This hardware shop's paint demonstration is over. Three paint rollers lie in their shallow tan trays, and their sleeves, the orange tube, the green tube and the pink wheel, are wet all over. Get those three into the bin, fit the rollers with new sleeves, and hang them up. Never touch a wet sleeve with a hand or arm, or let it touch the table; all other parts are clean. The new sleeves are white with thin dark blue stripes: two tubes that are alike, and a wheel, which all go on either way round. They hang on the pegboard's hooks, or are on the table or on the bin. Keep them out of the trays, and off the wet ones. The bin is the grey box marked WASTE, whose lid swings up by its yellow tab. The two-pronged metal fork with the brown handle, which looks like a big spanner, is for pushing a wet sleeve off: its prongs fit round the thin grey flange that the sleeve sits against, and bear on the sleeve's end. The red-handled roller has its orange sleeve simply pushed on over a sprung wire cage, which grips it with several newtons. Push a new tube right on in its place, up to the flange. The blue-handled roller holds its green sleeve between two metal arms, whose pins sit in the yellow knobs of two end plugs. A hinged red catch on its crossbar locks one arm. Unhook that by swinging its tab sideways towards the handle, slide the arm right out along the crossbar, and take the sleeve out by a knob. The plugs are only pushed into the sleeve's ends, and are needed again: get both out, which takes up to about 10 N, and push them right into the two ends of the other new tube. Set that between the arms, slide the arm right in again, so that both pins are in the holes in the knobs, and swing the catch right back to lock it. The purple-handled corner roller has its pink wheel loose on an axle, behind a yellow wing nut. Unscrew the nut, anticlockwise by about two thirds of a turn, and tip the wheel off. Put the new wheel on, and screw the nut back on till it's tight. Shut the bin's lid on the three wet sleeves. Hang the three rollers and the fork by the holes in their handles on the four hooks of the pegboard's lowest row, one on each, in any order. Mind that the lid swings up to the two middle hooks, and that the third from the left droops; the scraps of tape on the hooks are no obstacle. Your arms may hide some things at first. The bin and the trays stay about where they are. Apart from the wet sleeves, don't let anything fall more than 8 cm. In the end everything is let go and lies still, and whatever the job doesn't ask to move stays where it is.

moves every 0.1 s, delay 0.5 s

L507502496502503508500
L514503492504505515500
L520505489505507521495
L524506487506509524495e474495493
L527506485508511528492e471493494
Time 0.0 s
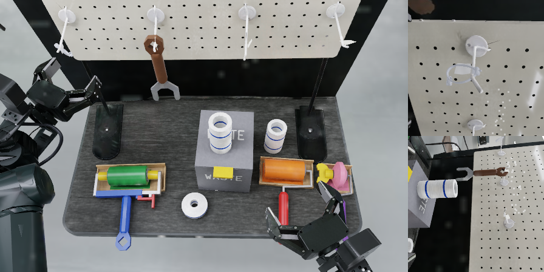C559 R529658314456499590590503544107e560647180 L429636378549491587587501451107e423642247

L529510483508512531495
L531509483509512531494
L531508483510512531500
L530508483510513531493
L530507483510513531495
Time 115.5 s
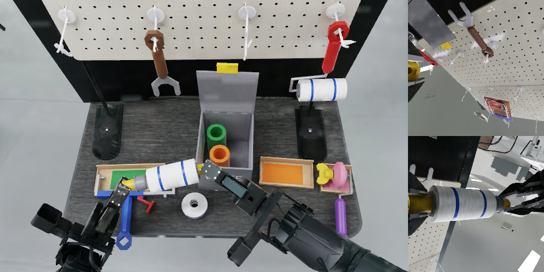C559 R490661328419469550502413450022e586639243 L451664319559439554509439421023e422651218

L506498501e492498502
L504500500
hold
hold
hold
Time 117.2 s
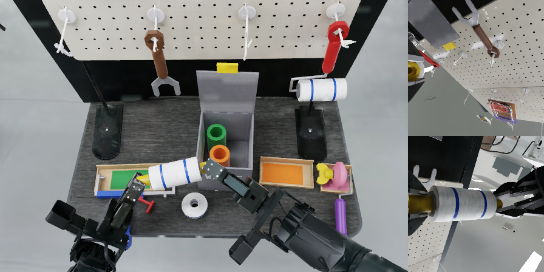C559 R492661329420469552502413450022e586638243 L458664322557439555511439422023e423651219

R495500496 L497500497
R496500497 L497500497
R497500498 L499500498e492498501
R498500498 Le493498501
hold
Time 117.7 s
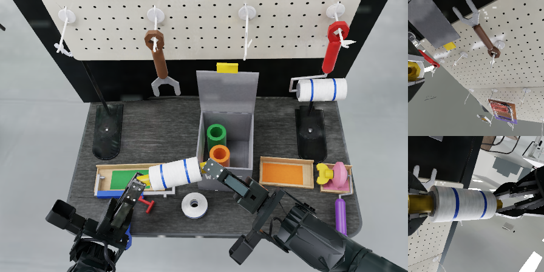C559 R492661329420469551502413450022e586638243 L458664321558440554510439421023e421650220

hold
hold
L501500500500500500524
L501500500500500500524
L501500500500500500521
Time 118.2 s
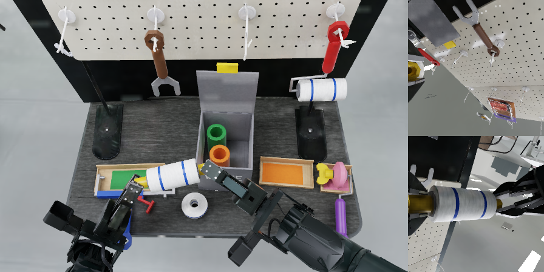C559 R491661328419469551502413451022e586639243 L457664321558439554509439421023e419650220

L500499500500500500506
hold
hold
hold
L491508493
L484516486
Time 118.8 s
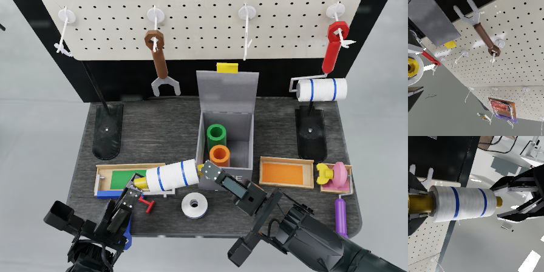C559 R490662328419469550502413451022e586639243 L457664321559439554509439421046e419649220

L477527482496498504500
L475530481494497508500
L481528489487496517500
L489524499481495524500
L493517500481497526500
L494516499481498526500
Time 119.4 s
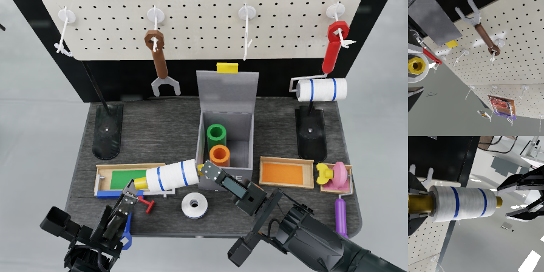C559 R490662328419469550502413451022e586639243 L453669316559441554510438422046e416648217

L494516499481497526505
L495516499481496526505
L496515498481496526505
L495514498482496526500
L495512498482496526500
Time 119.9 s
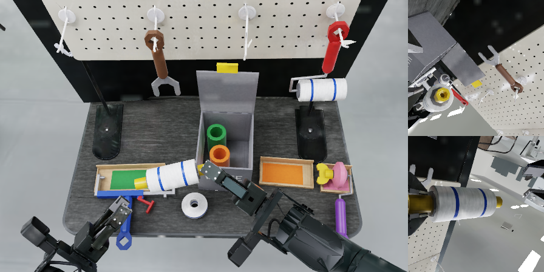C559 R490662328419469550502413451022e586639243 L446683316569494573548428449046e400640206

L495512499482495526500
L496508500484495526500
L497508500485496525500
L498506500487497522500
L499504501490497519500
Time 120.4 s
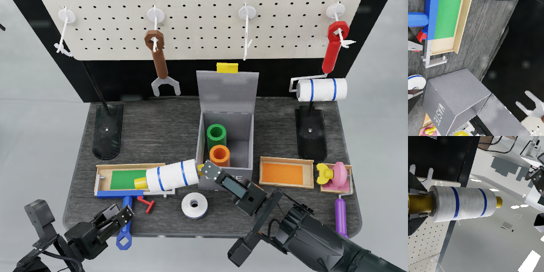C559 R490662328419469550502413451022e586639243 L443693315553547571580444478051e387630205

L500503501491498515500
L501503501492498513500
L498503502494498512500e515512516
L501503500494499510500
L501501501497499504500
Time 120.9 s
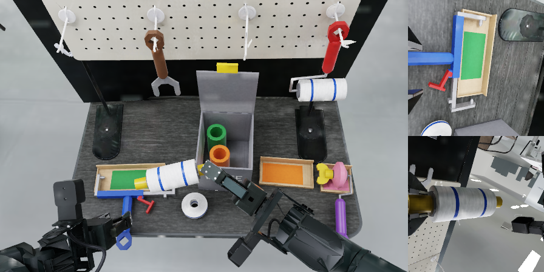C559 R490662328419469550502413451022e586639243 L438699313517581556598481497051e386629215

L502500503
hold
hold
hold
hold
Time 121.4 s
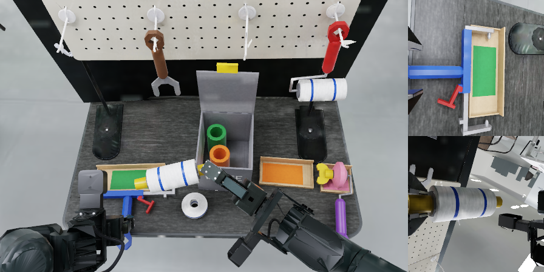C559 R490662328419469550502413451022e586639243 L438700313499589546600500501052e392634222

L502513507500500501500
L502525515500500502500
L504528515
L502524514499500501500
L501520511
L501518510
L501511506500500500460
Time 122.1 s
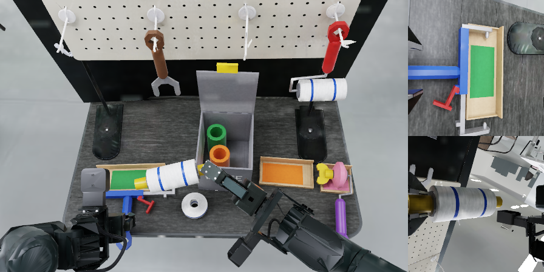C559 R490662328419469550502413451022e586639243 L438707316498589546600502501052e394636225

L501504502500500500460
L501500501500500500460
L501500500500500500478
L501500500500500500478
L501500500500500500478
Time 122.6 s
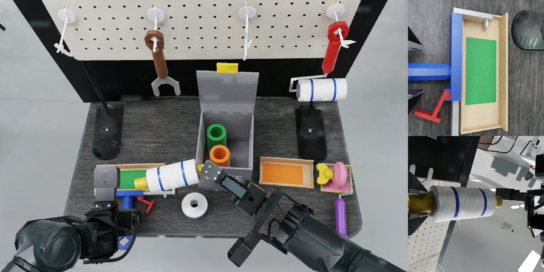C559 R490662328419469550502413451022e586639243 L438715321497589546600503501041e399638229

L501485500
L501470500
L499460503
L498460503
L498475503
L498490503
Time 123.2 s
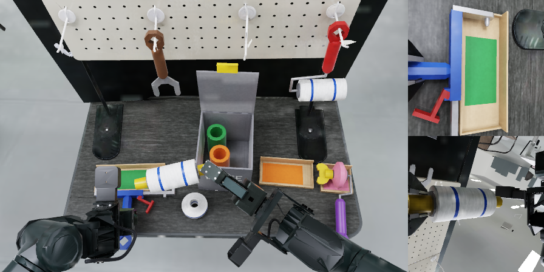C559 R490662328419469550502413451022e586639243 L438714320497589545600503501022e399638230

L498498501
L499498501
L499498501
L499498501
L499498501
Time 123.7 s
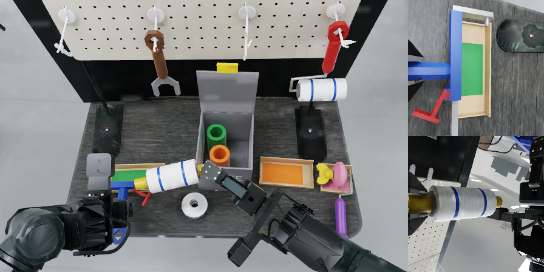C559 R490661328419469550502413451022e587638244 L438701321497589546600502501022e395635229

L499498501
L499499501
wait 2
R502501497505495496490 L504493499499503492490
R505502494509491493490 L508487497499506485490
R511503494513488490490 L507483497498508481490
R511503490515485488490 L510484495496509479490
R514504490517482485490 L512483493494511476490
R515504489520480484490 L515483491492513474490
R516504492522480483490 L518485487491514474490
R516504494522480482490 L522486484490514475490
R516503497522481482490 L527489479489515476490
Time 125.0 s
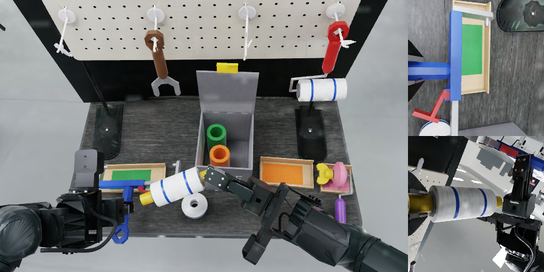C559 R493662323408473529503423436022e589633249 L444695319527587541596475490022e390631230

R515502500523482482490 L530489477490516477490
R515501501524481483490 L533490473490516477490
R515500502524481483490 L534491471489516477490
R514501503523481483490 L532495470487516478490
R514500502523480483490 L531498470487516480490
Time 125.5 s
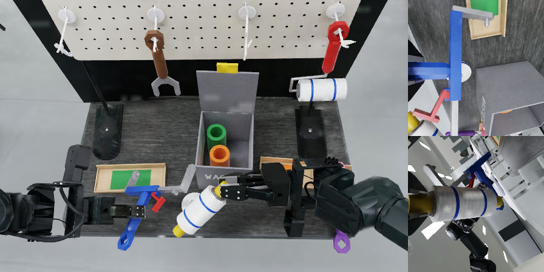C559 R500665317401500486512451414022e592623259 L456687310573567514568431475022e388626235

R514500502522480484490 L529505471485514481490
R514499501521480485490 L528511472484513482490
R507500496518482487490 L524518474484511486490
R501499492516485489490 L521520477485508489490
R492499487509492494490 L512513488491504495490
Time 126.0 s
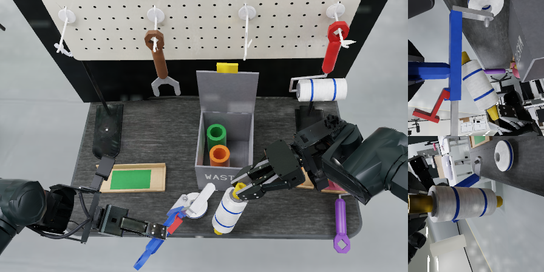C559 R508667316418541461535483408022e592612267 L471682295593531479526406478022e395628245

R486498485502498499490 L505506495497502499490
R490500489
R497500497
hold
hold
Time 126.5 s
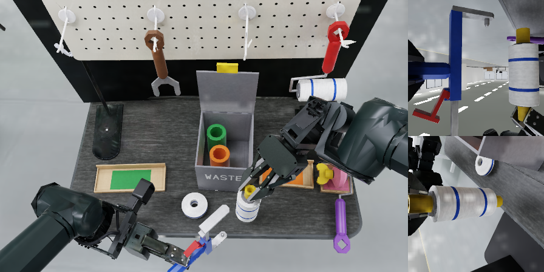C559 R511668313440569458557499418022e592604271 L482689284592501460501400500022e409632253

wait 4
R495499492499502499490
R490498485499504499490
R487497483
R488497486
R492498492
R493498494
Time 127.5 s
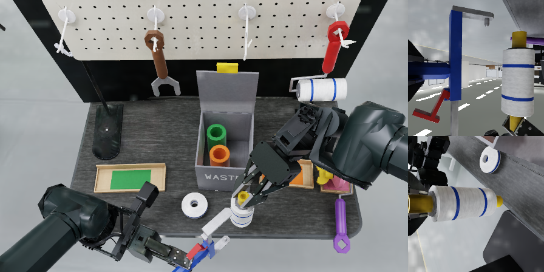C559 R508668310440568458555498417022e593603271 L482689284592501460501400500022e410633254

R493499495
R493498494
R493498495
R493500495
R493502495
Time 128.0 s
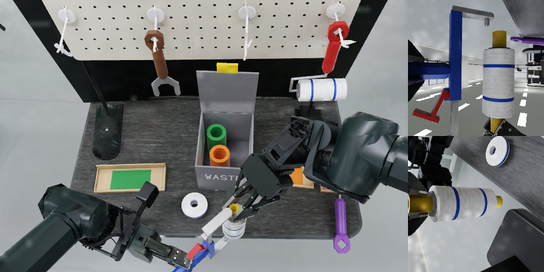C559 R503668304440568459554497416022e595602270 L482689284592501460501400500022e410633254

R495503495
R497502496
R498501498
hold
hold
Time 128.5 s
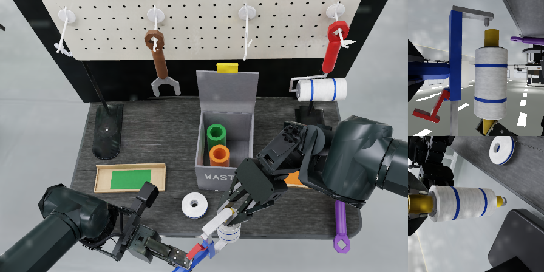C559 R500668302439568459554498416022e595602270 L482689284592501460501400500022e410633254

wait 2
R500502499499500500490
R500504498
R500507499
R500507500
R500505500
R501505500
R501507500
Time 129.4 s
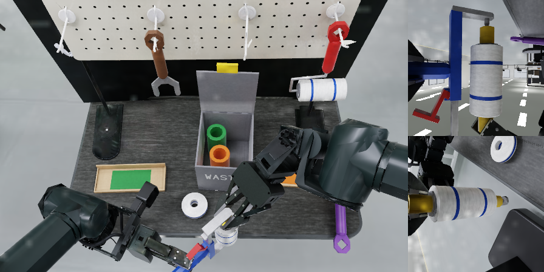C559 R499669301440568459554497416022e594603270 L482689284592501460501400500022e410633254

R501505500
R500502500
hold
hold
hold
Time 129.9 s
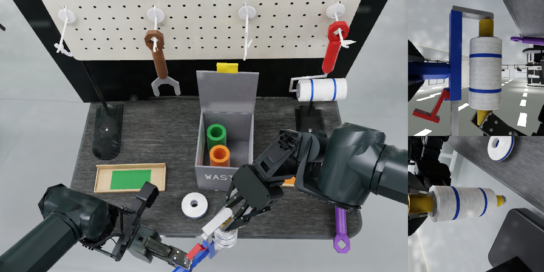C559 R499672301439568459554497416022e594604270 L482689284592501460501400500022e410633254

R501501500500501500523
R501501500500501500523
R501501499499500500520
R501500500500500500506
hold
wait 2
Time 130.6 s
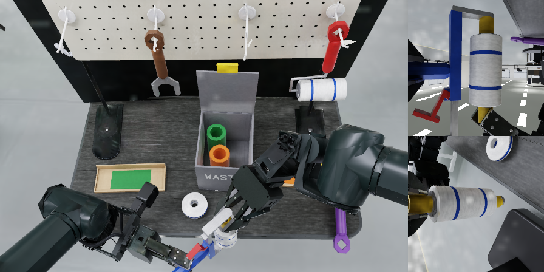C559 R499672301439568459554497416038e594605270 L482689284592501460501400500022e410633254

R509490506
R518480512
R517468515501498500500
R511463512503495500500
R502468507503495500482
R498477503503496500482
R492479497503494499476
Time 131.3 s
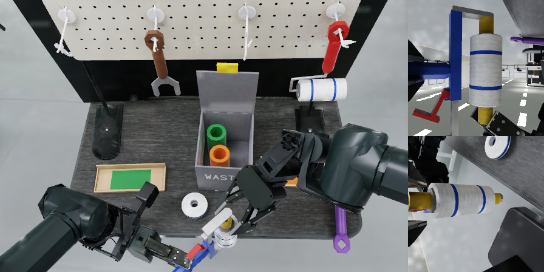C559 R503670302440568458554496416043e595603270 L482689284592501460501400500022e410633254

R489476495503493499486
R482481490503495500489
R481490487502497500495
R482494485
R490496492
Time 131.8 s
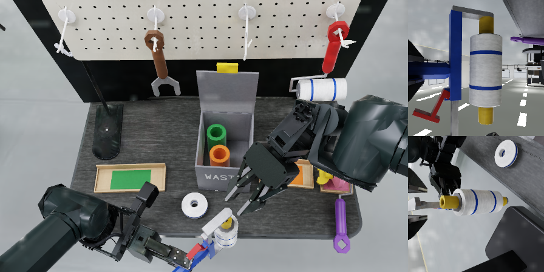C559 R504655304445571455562499421020e596597272 L482689284592501460501400500022e410633254

R492498494500499500487
R491500494500499500487
R490500492500499500494
R493500493
R494500494
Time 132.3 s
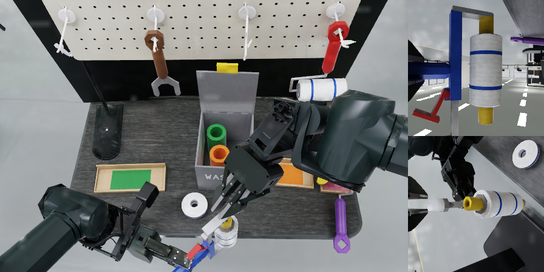C559 R497651299447572455565500424013e594595273 L482689284592501460501400500022e410633254

R493500495
R493500495
R494499494
R496499496
R498499498
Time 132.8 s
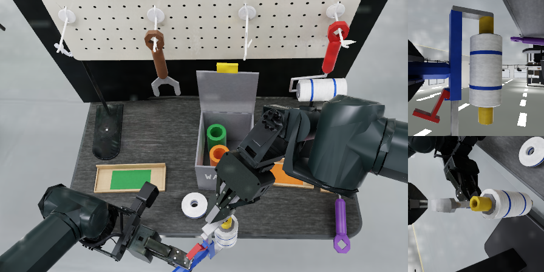C559 R494652296447572455565500424000e593595274 L482689284592501460501400500022e410633254

hold
hold
R500507499
R500514499501501500500
R500518499
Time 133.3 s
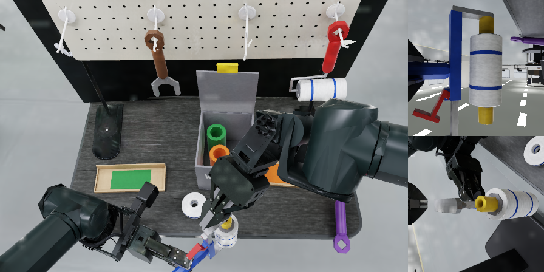C559 R492652294447572455565500424000e592595274 L482689284592501460501400500022e410633254

R500515499
R500514500
R501515500
R501516500
R501516500
R501516500
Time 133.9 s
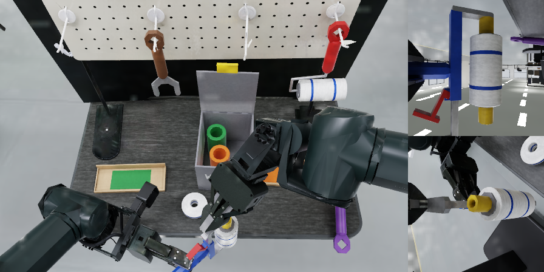C559 R491657294447572456565501424000e592597274 L482689284592501460501400500022e410633254

R501515500
R501510500
R501497500
R501487500
R501488500
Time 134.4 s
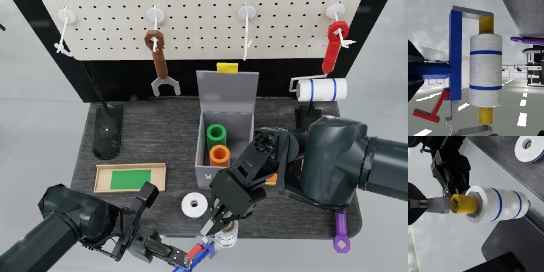C559 R491664294447572456565501424000e591600274 L482689284592501460501400500022e410633254

R500493502
hold
hold
R497497499505499494514 L500499500499499502490
R494495497510499487510 L499496499498499503490
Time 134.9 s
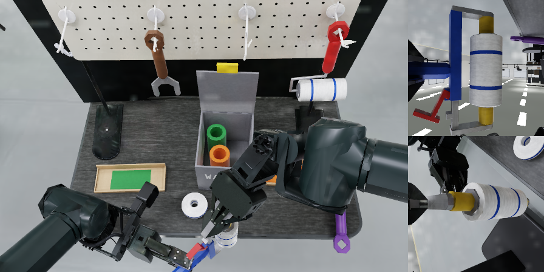C559 R491662294447572456565501424000e590599274 L482689284592500460500400500022e410633254

R488491492515498482523 L498493498497499503490
R488491490517498479516 L497493498496499504490
R487489488520497478524 L497493498495499505490
R488490489521498477516 L497493498495500506490
R489491489519498479510 L497493499496501505490
R490493491517498481500 L498493500496501504490
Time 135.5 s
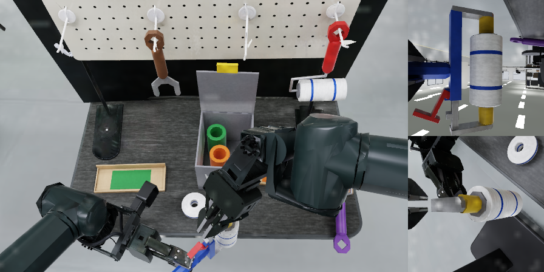C559 R490661293460585465564499423014e585593278 L482687284592503461504400502022e409632254

R494506495511498489500 L498495500497501503490
R497517497505498495500 L499498500e496493506
R502515500 Le496494505
R500506500 L497503499
L498502500
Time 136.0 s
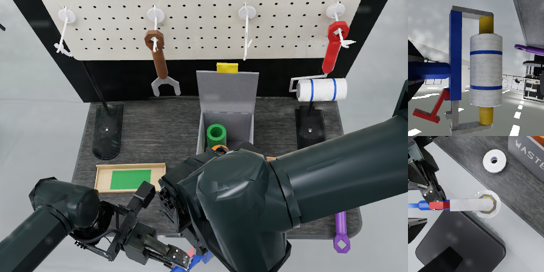C559 R484657288498600499566500424037e563579286 L481684283591508460513401511022e407631254

hold
hold
hold
hold
hold
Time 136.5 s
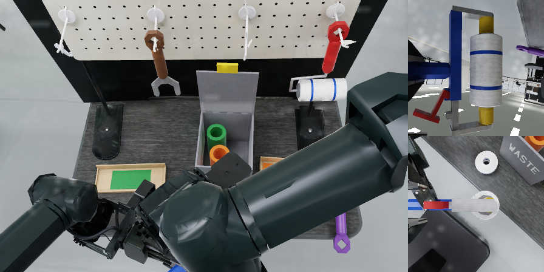C559 R484661288502600501566500425037e555579287 L481683283591508459514402511022e406629256

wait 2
R500508499
R500515498
R501518497
R500516499
R500514499
R501514500
R501508500501501500463
R501503500501501500463
R500500499500500500474
